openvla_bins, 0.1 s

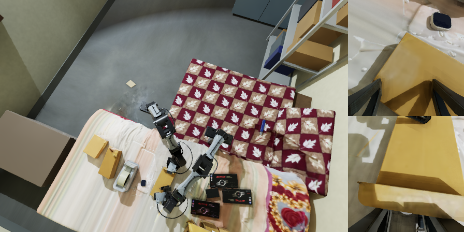R -19 416 1228, -24 86 45, -95 -30 7, 44. L -93 568 1166, -61 24 76, -9 -97 24, 71. Camera 1331, 0 -29 -96

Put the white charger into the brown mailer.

129 127 127 128 128 128 113 128 128 128 128 128 128 184
